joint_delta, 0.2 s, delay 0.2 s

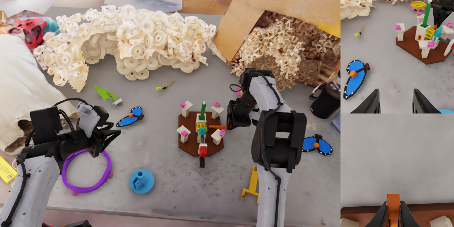R joints 2 144 128 -77 -13 86, 473 -172 32, -5 22 -97, -99 -11 3, 11. L joints 22 61 38 -22 53 38, 297 207 192, 70 -57 -42, -63 -77 0, 34. Camera -66 -12 752, 62 8 -78, 13 -99 0

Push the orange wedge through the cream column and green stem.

R502498508496485498489 L500500500500500500501
